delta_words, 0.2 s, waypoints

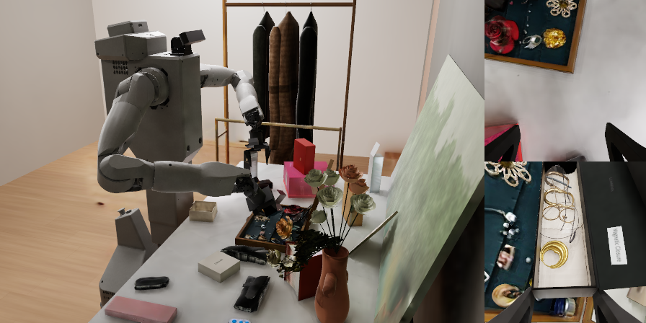R 105 751 1508, 48 77 43, 85 -52 -1, 50. L 77 699 1890, 9 87 -48, -98 17 14, 73. Camera 888, 0 34 94, 100 0 0

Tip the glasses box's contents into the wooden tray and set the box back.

R right 8 up 5 near 11 tipnear 3 ccw 3 tipright 8 close 41 L right 1 up 1 near 1 tipaway 0 close 1
